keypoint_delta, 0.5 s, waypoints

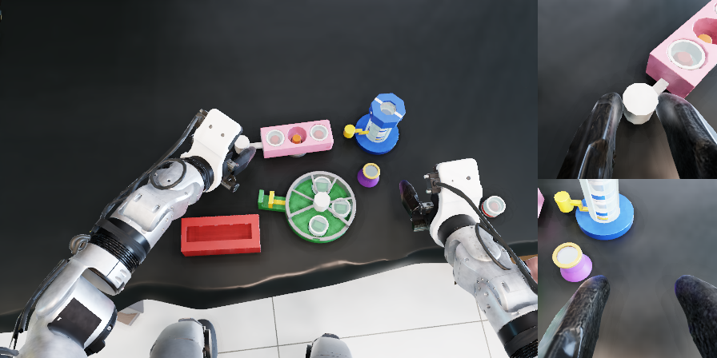R 226 670 240, -11 60 79, 99 0 13, 43. L -44 691 311, 48 59 64, 80 0 -60, 22. Camera 723, 0 94 35, 100 0 0

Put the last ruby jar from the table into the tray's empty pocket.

R595501466534504511544504484 L499500500483500514518500487
